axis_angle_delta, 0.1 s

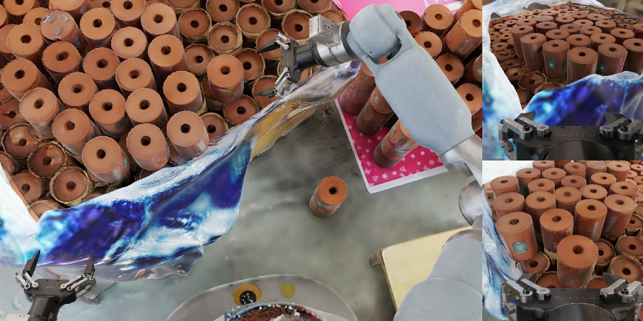R 584 -129 554, 19 69 -69, 96 -27 0, 99. L 295 329 560, 78 -21 -59, -27 -96 -1, 104. Camera 116 13 1631, 25 -6 -97, -23 -97 0

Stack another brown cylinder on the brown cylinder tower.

right position: 1.1 0.4 0.0; rotation: -0.01 -0.06 1.00 0.5; gripper: 10.0
